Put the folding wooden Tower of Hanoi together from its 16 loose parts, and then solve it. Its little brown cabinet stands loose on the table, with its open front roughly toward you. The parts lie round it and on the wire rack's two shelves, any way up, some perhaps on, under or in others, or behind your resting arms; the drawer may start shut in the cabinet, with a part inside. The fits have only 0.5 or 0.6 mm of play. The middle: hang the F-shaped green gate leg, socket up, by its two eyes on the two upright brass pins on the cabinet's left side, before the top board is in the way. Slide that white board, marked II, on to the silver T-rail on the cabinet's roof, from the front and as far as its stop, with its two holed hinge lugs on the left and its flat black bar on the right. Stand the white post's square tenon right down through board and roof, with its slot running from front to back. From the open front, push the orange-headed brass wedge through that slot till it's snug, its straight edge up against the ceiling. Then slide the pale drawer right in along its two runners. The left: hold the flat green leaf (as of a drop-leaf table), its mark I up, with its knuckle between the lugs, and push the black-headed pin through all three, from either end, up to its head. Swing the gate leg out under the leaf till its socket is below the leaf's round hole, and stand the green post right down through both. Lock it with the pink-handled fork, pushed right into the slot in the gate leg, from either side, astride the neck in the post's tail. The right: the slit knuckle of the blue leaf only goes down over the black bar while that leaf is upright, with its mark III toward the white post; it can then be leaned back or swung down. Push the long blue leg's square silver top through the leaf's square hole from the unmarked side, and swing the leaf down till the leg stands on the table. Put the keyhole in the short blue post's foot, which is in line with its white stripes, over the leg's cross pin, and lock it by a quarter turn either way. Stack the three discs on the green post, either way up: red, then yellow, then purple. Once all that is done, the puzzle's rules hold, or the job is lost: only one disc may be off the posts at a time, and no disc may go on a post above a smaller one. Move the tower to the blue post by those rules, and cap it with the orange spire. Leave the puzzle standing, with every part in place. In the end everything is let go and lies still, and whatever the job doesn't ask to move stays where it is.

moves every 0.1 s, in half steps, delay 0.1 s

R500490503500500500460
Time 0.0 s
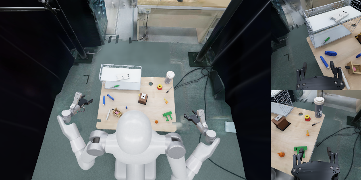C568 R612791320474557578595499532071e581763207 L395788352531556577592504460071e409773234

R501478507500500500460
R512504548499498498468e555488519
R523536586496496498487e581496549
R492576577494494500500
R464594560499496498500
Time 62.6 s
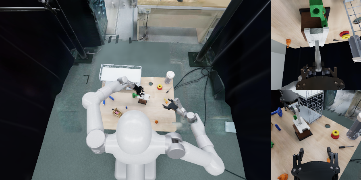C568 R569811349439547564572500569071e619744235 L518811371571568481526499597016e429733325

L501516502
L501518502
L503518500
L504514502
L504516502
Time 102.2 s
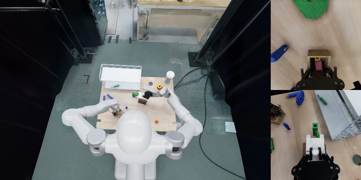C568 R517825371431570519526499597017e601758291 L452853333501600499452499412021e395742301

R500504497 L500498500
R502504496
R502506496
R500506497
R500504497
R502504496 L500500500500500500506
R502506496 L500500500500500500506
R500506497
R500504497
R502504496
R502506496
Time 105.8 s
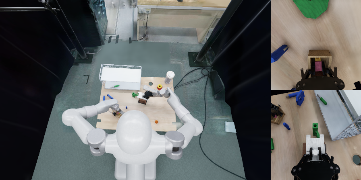C568 R517825371431570519526499597017e601758291 L451853333501600499452500412019e394741301

R500504497 L497446503
R502504496 L498430507
R502506496 L500420506
R500506497 L514416520502484499490
R500504497 L529416533502470499490
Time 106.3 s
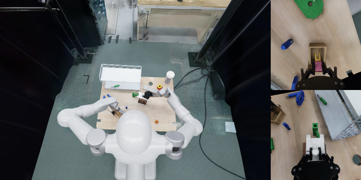C568 R517825371431570519526499597017e601758291 L451836333500600498456499410019e392736301

R502504496 L546432550503458500490
R502506496 L559446560501448502490
R500506497 L561462569500440500490
R500504497 L559470576502436499490
R502504496 L544486565502444499490
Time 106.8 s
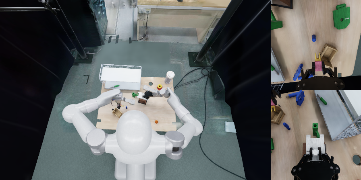C568 R517825371431570519526499597017e601758291 L463824349500600499505499400019e399735309

R502506496 L533496551500454500490
R500506497 L516504531500470500490
R500504497 L505502522503482503490
R502504496 L494500518501486504490e515456524
R502506496 L497498518501488502490
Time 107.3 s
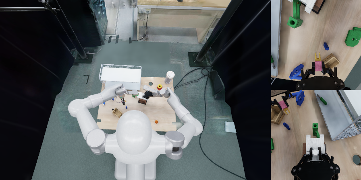C568 R517825371431570519526499597017e601758291 L468825356500600498531498405019e407733316

R500506497 L500502516501488502490
R500504497 L502506512501486502490
R502504496 L500508513501482502490
R502506496 L499512514500478500490
R500506497 L496518514500474503490
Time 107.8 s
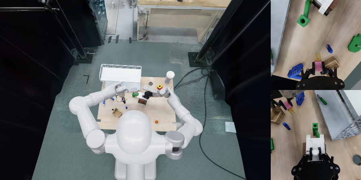C568 R517825371431570519526499597017e601758291 L468827359500600499545499411019e409731318

R500504497 L495522510500472503490e512504505
R502504496 L491528505501472502490
R502506496 L489532499500470500490
R500506497 L487540488497468500490e495528488
R500504497 L483542486497470500490
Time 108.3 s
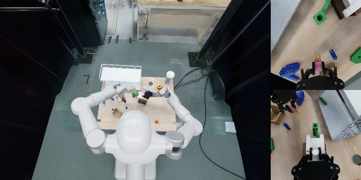C568 R517825371431570519526499597017e601758291 L466835360500600499570500428019e410736316

R502504496 L475550477498468501490
R502506496 L473556468500462500490
R500506497 L473562460500464500490e483518480
R500504497 L472564455497470500490e486514483
R502504496 L481548472498484501490
